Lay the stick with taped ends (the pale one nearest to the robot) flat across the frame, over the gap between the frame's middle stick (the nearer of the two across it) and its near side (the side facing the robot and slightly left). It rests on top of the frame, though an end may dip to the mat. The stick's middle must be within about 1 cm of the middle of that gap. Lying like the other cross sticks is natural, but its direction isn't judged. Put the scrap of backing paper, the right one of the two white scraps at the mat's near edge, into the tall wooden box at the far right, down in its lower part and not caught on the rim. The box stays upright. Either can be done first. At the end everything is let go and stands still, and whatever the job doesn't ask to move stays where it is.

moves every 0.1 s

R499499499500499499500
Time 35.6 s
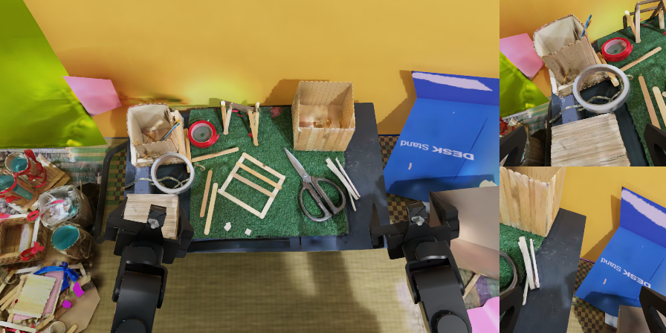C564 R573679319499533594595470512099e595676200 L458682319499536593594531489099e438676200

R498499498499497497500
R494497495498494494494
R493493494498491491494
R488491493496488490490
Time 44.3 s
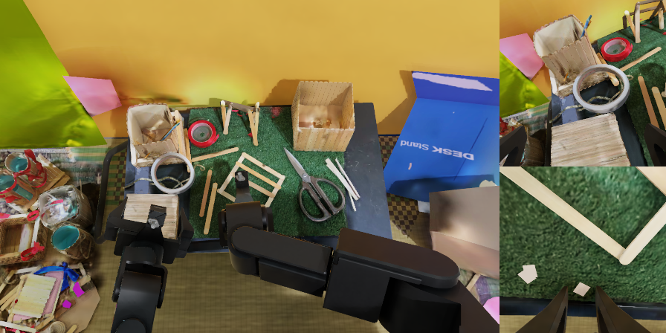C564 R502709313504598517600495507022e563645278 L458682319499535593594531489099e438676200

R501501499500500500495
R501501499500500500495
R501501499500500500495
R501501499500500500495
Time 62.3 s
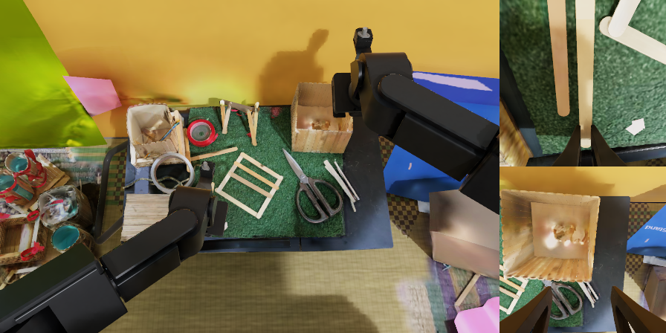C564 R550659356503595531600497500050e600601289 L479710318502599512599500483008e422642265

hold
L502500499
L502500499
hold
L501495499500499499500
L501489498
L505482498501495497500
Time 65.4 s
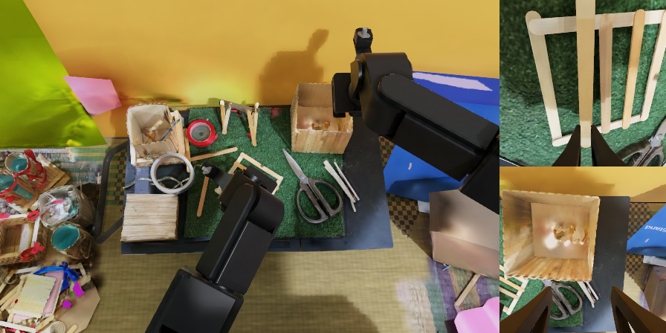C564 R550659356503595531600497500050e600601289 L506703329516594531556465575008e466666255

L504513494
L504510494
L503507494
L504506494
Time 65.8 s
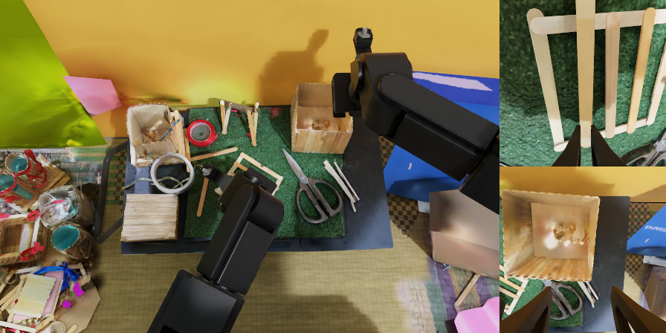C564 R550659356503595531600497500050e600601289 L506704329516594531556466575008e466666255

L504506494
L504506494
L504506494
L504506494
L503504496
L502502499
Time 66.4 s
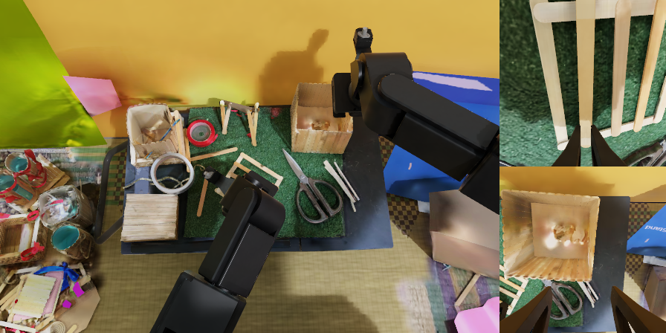C564 R550659356503595531600497500050e600601289 L507706328517594530556466575008e467666254

hold
hold
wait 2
L500500500500500500514
L500500500500500500513
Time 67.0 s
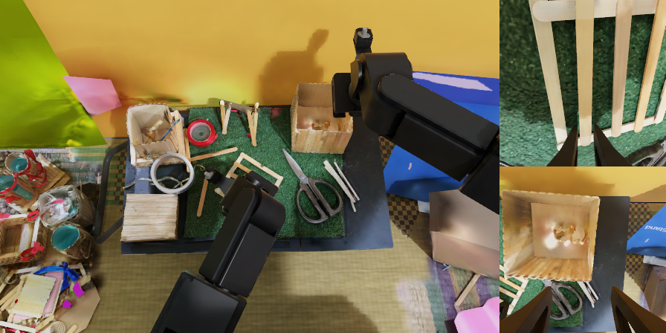C564 R550659356503595531600497500050e600601289 L507706328517594529556466575016e467666254

L500500500500500500508
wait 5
L500498500501500500500
L500496499
L500490499503500498500
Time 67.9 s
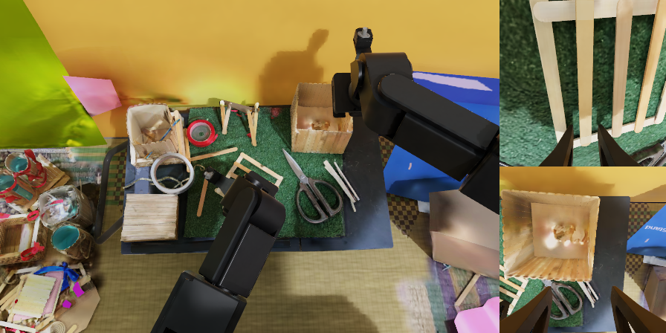C564 R550659356503595531600497500050e600601289 L507706328517594529556466576020e467666254

L500484499505500497500
L499476499506500497509
L497472500507500497509
L493473503509500497513
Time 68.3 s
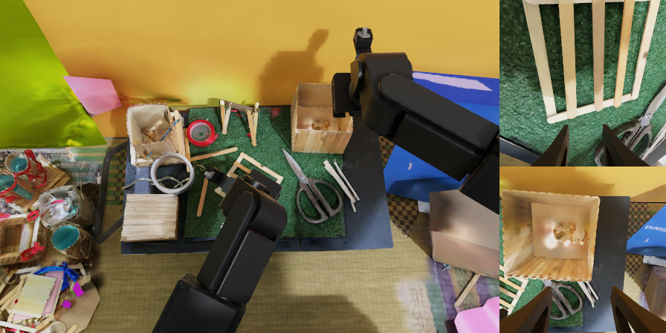C564 R550659356503595531600497500050e600601289 L510698327523591535554458573030e467667252

L491477501508500498509
L491485498505500499508
L491487501504500500505
L492492501503500501500
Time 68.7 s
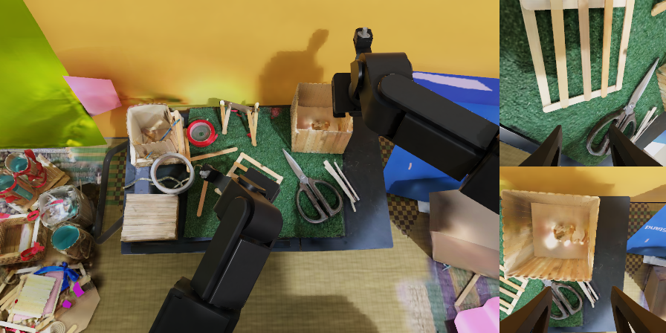C564 R550659356503595531600497500050e600601289 L509693326525589539552454571039e465668251

L493495501e498502497
L493497501e498502497
L498499499
L498498500
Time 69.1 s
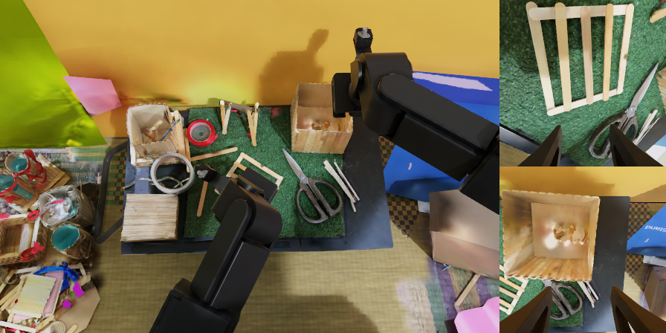C564 R550659356503595531600497500050e600601289 L507693326523589540553454571040e465668250

L498497500
L498497500
L499497500
L499497500
L499497500
L499497500
L499497500
L499498500
hold
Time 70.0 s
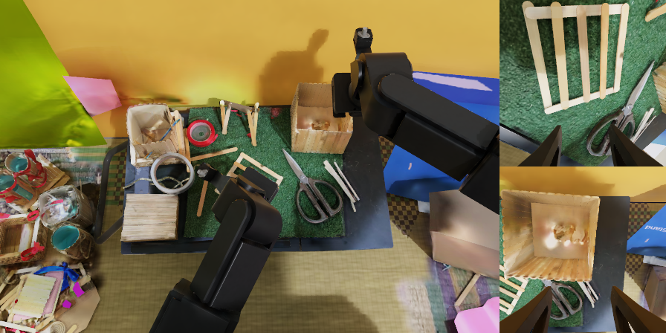C564 R550659356503595531600497500050e600601289 L508692326524588541553453570040e465668250

L498501500
L498501500
L498501500
L498501500
L498501500
L498501500
L498501500
L498501500
L498501500
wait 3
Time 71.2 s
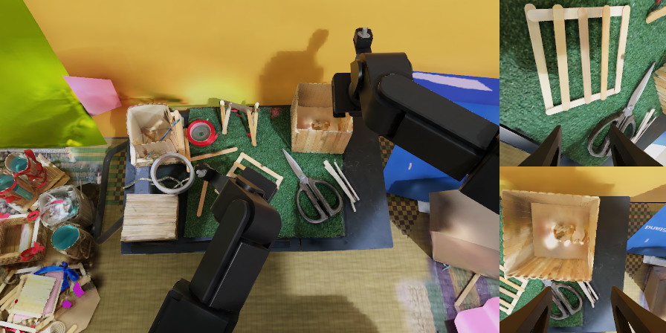C564 R550659356503595531600497500050e600601289 L507692326524588541553453571040e464668250

hold
hold
hold
hold
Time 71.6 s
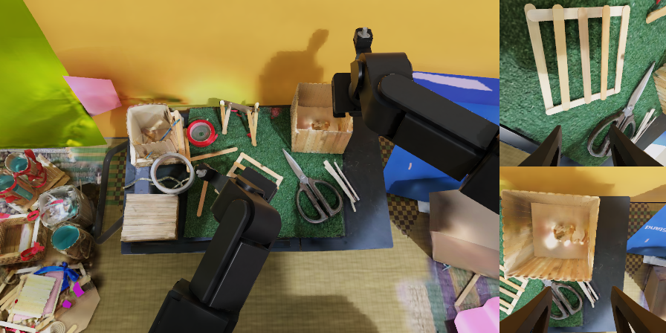C564 R550659356503595531600497500050e600601289 L507692326524588541553453571040e464668250

hold
hold
hold
hold
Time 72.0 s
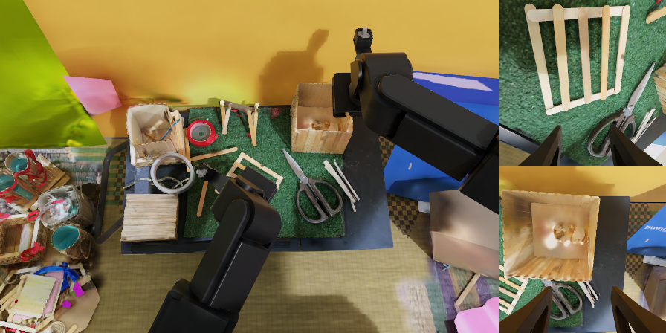C564 R550659356503595531600497500050e600601289 L507692326524588541553453571040e464668250

hold
hold
hold
hold
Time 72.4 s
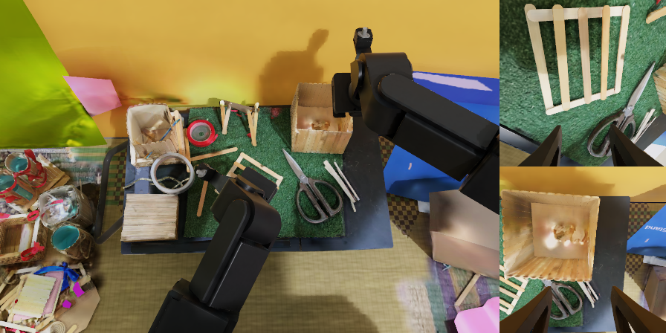C564 R550659356503595531600497500050e600601289 L507692326524588541553453571040e464668250

done
